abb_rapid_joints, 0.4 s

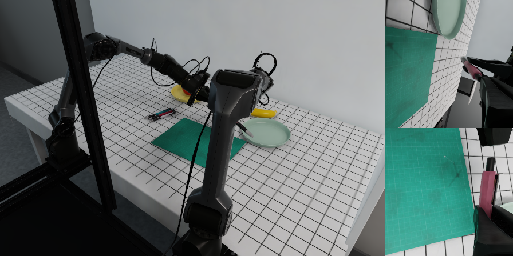R joints 13 109 -81 35 48 -95, 415 -95 123, 20 52 -83, 98 -7 19, 13. L joints -18 118 -83 -77 56 12, 414 -17 156, 18 -88 -43, 22 -39 89, 0. Camera -351 -530 668, 64 51 -56, 63 -78 1
T_ROB_R: MoveAbsJ [13.2,108.7,-81.0,34.9,48.0,-94.9], vmax, fine, tool0;
T_ROB_R: g_MoveTo 13.1;
T_ROB_L: MoveAbsJ [-18.2,117.6,-83.0,-77.0,55.9,12.0], vmax, fine, tool0;
T_ROB_L: g_MoveTo 0.0;

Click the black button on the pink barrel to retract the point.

T_ROB_R: MoveAbsJ [14.3,115.0,-89.9,23.6,44.6,-80.9], vmax, fine, tool0;
T_ROB_R: g_MoveTo 0.0;
T_ROB_L: MoveAbsJ [-14.3,111.4,-73.2,-77.5,58.2,16.8], vmax, fine, tool0;
